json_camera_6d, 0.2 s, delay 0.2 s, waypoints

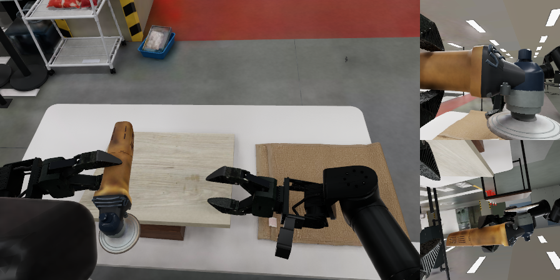R -15 112 731, -98 -12 17, -4 -72 -70, 81. L -188 60 683, 99 -16 3, 7 60 80, 51. Camera 886, -7 -59 -80
{"right": {"position": [-0.015, 0.112, 0.731], "rotation": [-0.206, 0.688, -0.696, -0.036, -0.716, -0.697], "gripper": 0.081}, "left": {"position": [-0.188, 0.060, 0.683], "rotation": [0.145, 0.783, -0.604, 0.073, 0.601, 0.796], "gripper": 0.051}}

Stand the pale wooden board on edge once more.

{"right": {"position": [0.030, 0.134, 0.746], "rotation": [-0.286, 0.661, -0.694, -0.038, -0.731, -0.681], "gripper": 0.055}, "left": {"position": [-0.219, 0.025, 0.694], "rotation": [0.184, 0.778, -0.600, 0.064, 0.600, 0.797], "gripper": 0.009}}
